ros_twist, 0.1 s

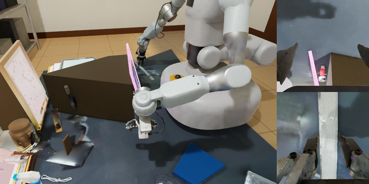R 174 -762 13, 4 -25 -97, -98 -20 1, 30. L 392 257 126, -5 -42 -90, 99 -12 0, 92. Camera 548 946 818, -17 -82 -54, -98 20 0

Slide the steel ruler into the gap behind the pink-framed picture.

right_twist: {linear: {x: 0.000, y: 0.000, z: 0.000}, angular: {x: 0.00, y: 0.00, z: 0.00}}
right_gripper: {position: 0.000}
left_twist: {linear: {x: 0.000, y: 0.000, z: 0.000}, angular: {x: 0.00, y: 0.00, z: 0.00}}
left_gripper: {position: 0.092}
